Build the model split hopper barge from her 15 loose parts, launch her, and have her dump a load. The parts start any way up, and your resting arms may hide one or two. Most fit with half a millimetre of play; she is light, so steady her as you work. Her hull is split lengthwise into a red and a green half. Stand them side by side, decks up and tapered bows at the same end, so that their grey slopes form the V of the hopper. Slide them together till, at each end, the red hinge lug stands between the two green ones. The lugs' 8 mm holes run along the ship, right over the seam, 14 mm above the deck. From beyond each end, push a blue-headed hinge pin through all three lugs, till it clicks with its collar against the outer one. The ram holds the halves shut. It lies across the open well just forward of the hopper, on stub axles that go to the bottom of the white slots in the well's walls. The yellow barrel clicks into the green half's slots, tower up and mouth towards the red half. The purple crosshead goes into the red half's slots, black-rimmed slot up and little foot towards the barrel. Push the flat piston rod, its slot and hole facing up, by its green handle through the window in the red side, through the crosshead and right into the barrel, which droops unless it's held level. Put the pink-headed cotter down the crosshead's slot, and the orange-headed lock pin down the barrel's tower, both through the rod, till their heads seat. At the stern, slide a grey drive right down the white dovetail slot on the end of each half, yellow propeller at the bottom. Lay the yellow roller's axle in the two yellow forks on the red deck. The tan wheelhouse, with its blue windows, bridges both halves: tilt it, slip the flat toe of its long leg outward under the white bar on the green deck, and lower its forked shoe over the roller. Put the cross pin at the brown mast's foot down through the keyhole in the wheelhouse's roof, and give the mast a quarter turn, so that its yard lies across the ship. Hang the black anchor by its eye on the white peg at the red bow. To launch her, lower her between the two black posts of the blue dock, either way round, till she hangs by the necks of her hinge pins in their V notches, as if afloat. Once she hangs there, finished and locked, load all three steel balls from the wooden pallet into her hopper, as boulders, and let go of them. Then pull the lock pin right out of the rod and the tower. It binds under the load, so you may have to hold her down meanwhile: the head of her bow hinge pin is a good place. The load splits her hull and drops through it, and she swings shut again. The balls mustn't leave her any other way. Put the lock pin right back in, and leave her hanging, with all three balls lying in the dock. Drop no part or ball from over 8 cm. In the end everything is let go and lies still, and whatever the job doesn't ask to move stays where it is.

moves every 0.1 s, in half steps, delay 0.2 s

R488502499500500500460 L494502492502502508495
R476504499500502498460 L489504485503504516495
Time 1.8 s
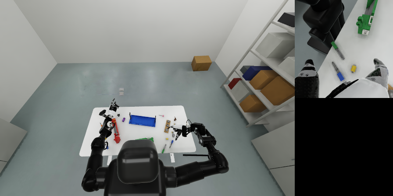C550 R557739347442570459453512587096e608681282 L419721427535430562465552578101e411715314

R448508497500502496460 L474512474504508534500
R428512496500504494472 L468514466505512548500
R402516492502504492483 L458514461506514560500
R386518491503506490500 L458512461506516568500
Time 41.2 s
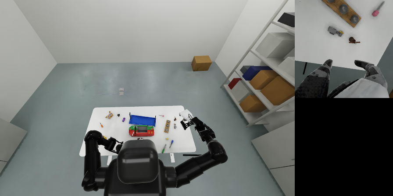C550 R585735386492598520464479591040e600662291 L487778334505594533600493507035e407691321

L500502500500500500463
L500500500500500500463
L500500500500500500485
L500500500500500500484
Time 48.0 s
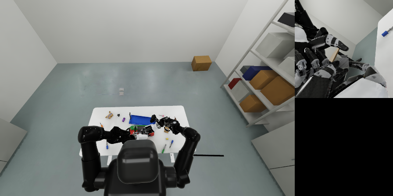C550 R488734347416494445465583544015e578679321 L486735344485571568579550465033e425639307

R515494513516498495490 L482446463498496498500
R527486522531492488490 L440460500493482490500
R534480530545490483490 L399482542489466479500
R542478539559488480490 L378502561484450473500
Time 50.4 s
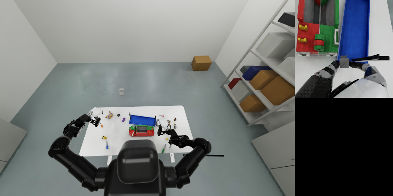C550 R526755379442577527500467594015e595687308 L391734389509598520537478590034e380663295

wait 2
R502502496492500498490
R504504494486502497490
R506500492474504494490
R511502487463504490490
R500500492467502490490e492476508
R490504495473502490490
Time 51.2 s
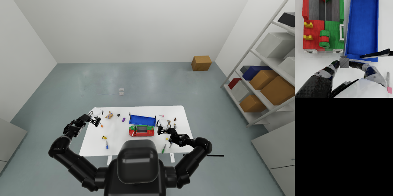C550 R528758377445582515502484599015e595685308 L392734389509598520538478590034e380663295

R482514495484502493490
R474510500
R480506501
R490502499
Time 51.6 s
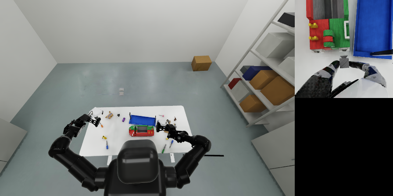C550 R527760375450587502504500600015e593682310 L392734389509598520538479590034e380663295

R492500500
R488500499
R488502499
R490506499
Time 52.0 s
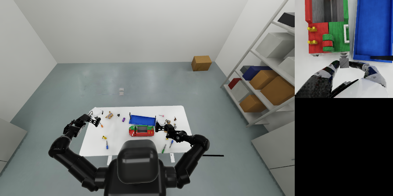C550 R525760376451587502503499600015e591682311 L392734389509598520538479590034e380663295

R494510500e489492509
R496512498e489492509
R494506502
R496512500
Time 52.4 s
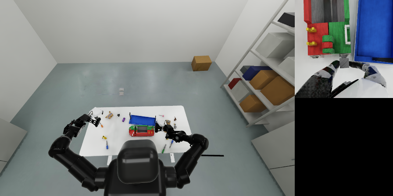C550 R524762375451587502504500600015e590683313 L392734389509598520538479590034e380663295

R498508498
R498504498
hold
R498502498
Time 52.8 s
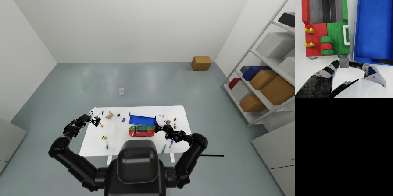C550 R523763376450587503503499600015e589683313 L392734389509598520538478590034e380663295

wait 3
R500508498
R500514498
R500518498
R500518498
R500512500
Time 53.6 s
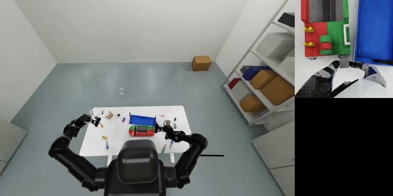C550 R523765375450587502503499600015e589684314 L392734389509598520538478590034e380663295

R500506500
hold
hold
hold
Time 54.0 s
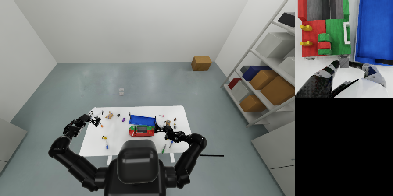C550 R523767375450587502503499600015e588685314 L392734389509598520538478590034e380663295

R500500500500500502527
R500500500500500502527
R500500500500500500517
R500498500500500500505
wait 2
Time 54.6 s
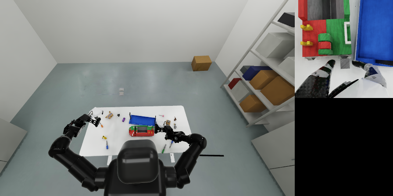C550 R523767375450587502503499600031e589685314 L392734389509598520538478590034e380663295

hold
R504486500
R506474500
R532460504509496491500
R556454503517492481500
R582468503530484464507
